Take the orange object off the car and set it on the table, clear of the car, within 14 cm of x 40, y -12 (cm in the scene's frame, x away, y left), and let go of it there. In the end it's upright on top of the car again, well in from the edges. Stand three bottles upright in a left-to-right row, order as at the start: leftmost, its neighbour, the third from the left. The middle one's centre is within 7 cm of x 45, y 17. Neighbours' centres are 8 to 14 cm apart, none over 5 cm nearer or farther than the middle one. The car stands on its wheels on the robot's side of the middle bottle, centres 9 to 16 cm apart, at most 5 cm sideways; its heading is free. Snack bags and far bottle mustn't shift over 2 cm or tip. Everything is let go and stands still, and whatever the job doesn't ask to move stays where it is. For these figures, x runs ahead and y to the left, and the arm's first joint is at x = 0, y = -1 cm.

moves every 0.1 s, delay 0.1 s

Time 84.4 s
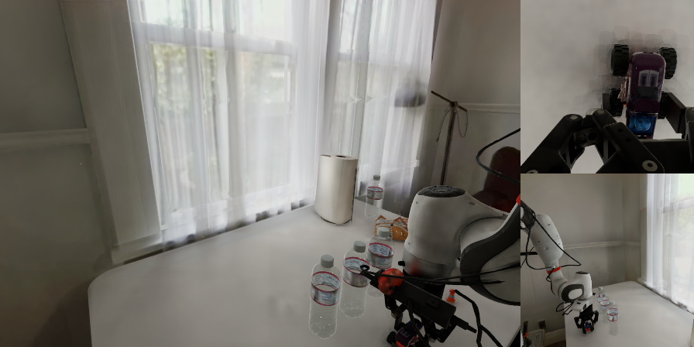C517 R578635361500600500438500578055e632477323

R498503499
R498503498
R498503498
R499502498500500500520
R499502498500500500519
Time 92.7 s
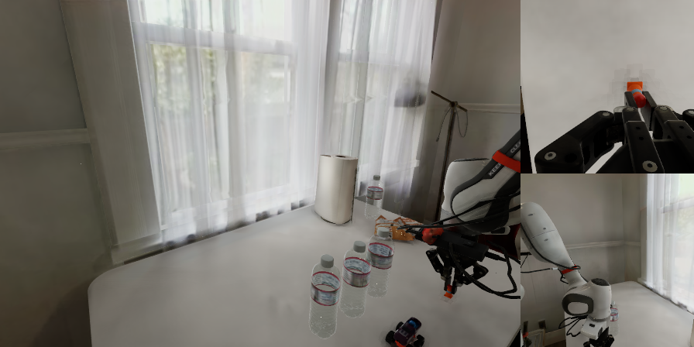C517 R618628390502600491441508581012e644476324

R464478467502503501490
R462480463502504501490
R472484469501504501490
R472485469502504501490
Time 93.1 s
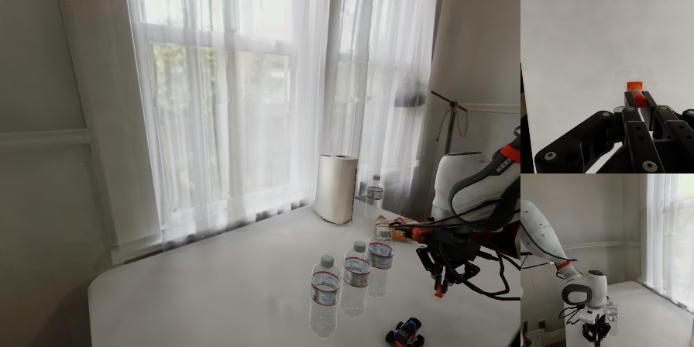C517 R607624384501600494441506580012e644474317

R471485468502504501490
R466484465502504501490
R475487471502504500490
R474487470502504500490
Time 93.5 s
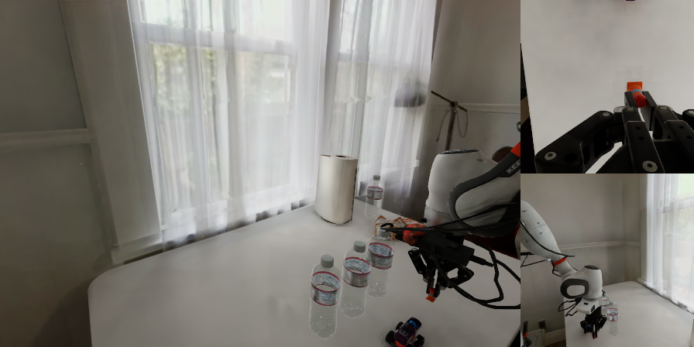C517 R599622379501600495441504581012e644474312

R473487469502504501490
R469487467502504501490
R477489472502503501490
R480490474501504500490
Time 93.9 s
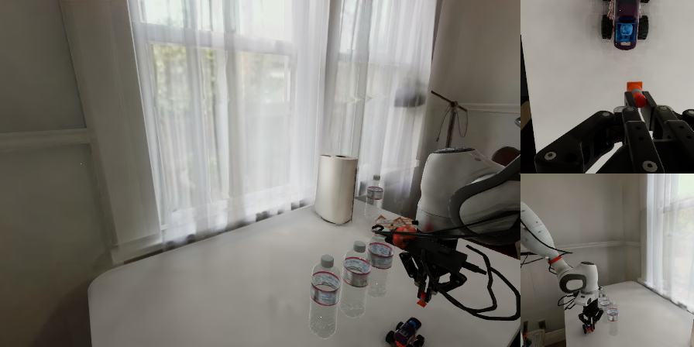C517 R589619372501600498441502581012e644474308

R483491476501504500490
R484492478501504500490
R484492479501504500490
R486492482500504501490
